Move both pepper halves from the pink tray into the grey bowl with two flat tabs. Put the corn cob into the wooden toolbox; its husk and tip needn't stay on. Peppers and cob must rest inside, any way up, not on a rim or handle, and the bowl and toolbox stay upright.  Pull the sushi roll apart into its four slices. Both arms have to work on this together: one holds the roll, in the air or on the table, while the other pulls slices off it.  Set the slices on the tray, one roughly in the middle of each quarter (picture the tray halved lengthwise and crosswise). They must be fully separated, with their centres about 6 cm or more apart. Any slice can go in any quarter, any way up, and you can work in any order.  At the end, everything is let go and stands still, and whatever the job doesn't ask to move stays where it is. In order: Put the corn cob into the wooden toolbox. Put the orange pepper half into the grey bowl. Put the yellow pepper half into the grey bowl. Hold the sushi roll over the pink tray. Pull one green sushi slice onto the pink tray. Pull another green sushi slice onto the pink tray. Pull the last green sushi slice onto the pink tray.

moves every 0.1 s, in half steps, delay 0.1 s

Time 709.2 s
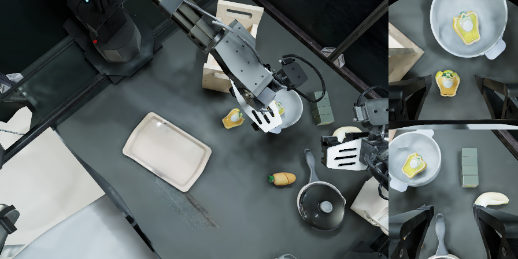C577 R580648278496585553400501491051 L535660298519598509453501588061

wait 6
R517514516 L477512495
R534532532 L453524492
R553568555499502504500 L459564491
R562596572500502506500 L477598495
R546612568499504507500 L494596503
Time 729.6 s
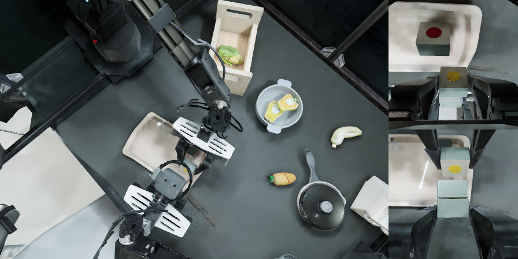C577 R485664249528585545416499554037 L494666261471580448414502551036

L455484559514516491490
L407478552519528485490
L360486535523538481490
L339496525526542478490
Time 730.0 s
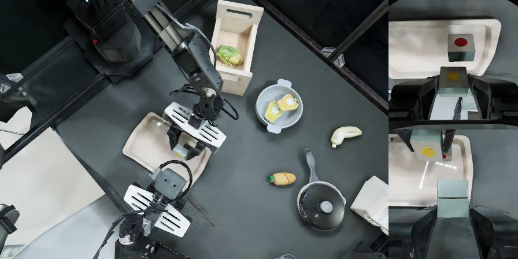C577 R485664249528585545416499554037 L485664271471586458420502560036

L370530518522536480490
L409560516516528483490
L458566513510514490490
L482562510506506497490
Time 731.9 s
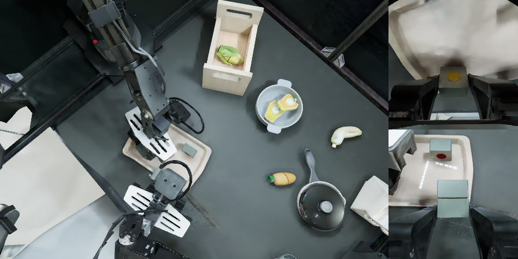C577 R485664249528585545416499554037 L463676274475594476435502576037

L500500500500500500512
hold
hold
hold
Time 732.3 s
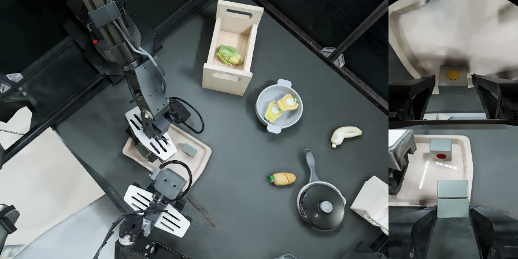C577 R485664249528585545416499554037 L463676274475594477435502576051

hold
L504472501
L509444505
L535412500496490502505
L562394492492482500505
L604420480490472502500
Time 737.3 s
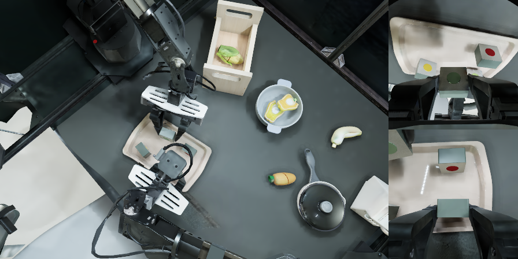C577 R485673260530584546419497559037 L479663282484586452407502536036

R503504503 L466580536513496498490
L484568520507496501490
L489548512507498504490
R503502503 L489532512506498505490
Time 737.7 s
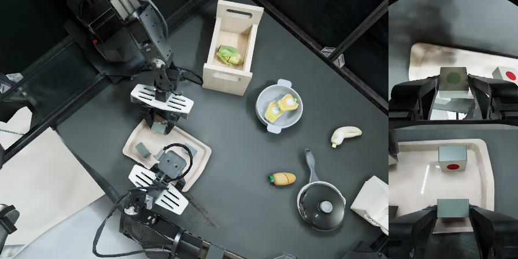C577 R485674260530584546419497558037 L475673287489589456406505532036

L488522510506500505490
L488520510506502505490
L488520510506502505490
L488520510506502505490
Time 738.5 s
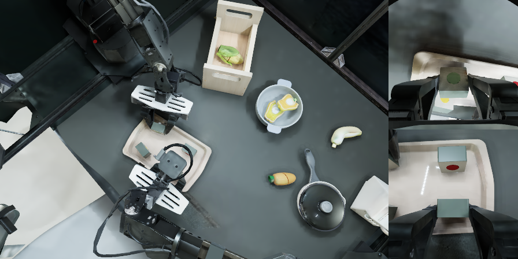C577 R485674260530583546419497559037 L474675288487590458406502533036

hold
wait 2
R500498500500500500515 L500500500500500500516
R500498500500500500515 L500500500500500500516
R500498500500500500512 L500500500500500500512
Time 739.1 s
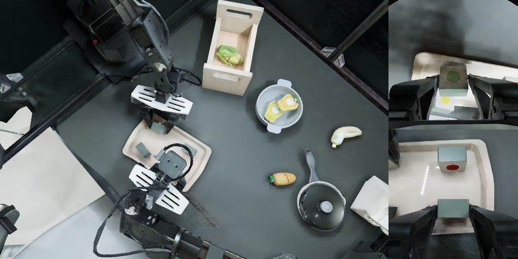C577 R485674260530583546419497559043 L474675288487590458406502533044

hold
hold
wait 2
R494472495 L502482504
R490448488 L502466507
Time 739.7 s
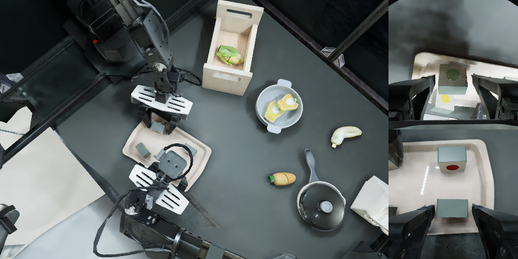C577 R485674260531583546419498559049 L473675288486590458406501533051

R479422455 L509434511
R467406425 L515410514
R465424409 L520416514497498494500
R468442412500498506500 L517430511497498494500
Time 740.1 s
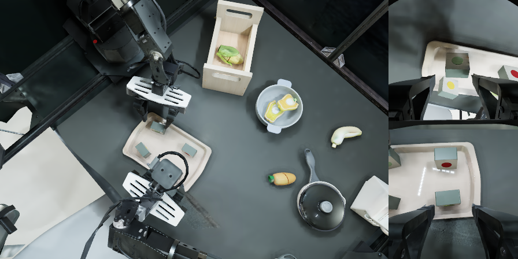C577 R483665253534582545420500560049 L472666291485590459406500534051

R479464447 L514456505
R488472478 L514474500
R494478500502500507500 L514486497
R494480503502500507500 L514488494
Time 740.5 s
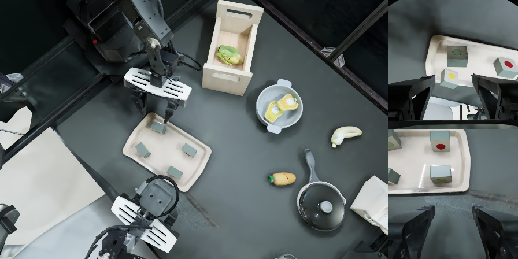C577 R480662243533583546419500558049 L473660293485590459406500535051

R496480502 L515488495
R499482501 L513488495
R500484503 L510492495
R499490501 L506494497
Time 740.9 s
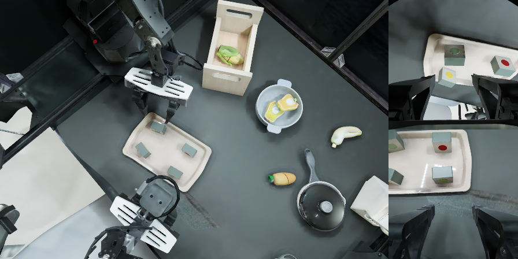C577 R479660243531583546419498558049 L474659292486590458406501534051

L504498498
hold
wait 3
L490486496
L478474491
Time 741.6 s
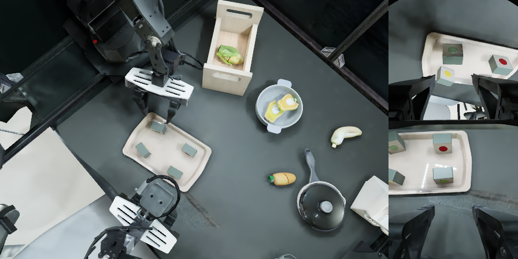C577 R479660243531583546419498558049 L474658292487590458406502533051

L470466485
L466464484
L476478488
L486490495
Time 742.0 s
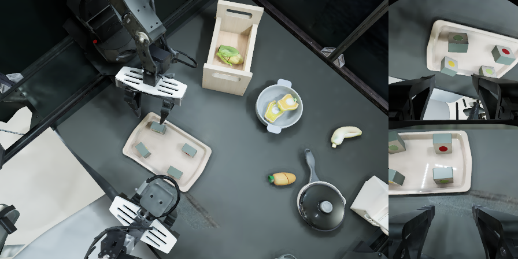C577 R479660243531583546419498558049 L471653290487590457405502532051

L494498497
L496500499
L496500499
L496500499
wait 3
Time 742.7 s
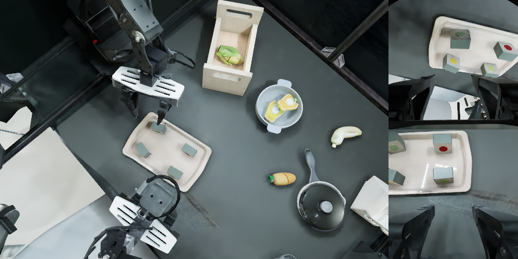C577 R479659243531583546419497558049 L469652289487590457406502533051

hold
hold
hold
hold
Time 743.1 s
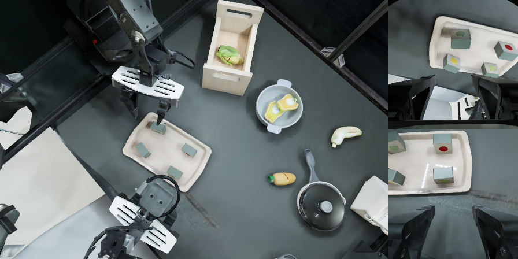C577 R479659243531583546419497558049 L469652289487590458406502533051

hold
hold
hold
hold
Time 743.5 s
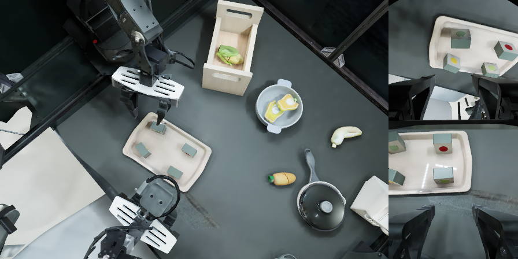C577 R479659243531583546419497558049 L469652289487590457406502533051

hold
hold
hold
hold
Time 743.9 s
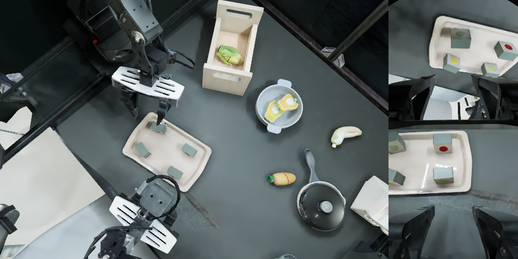C577 R479659243531583546419497558049 L469652289487590457406502533051

done
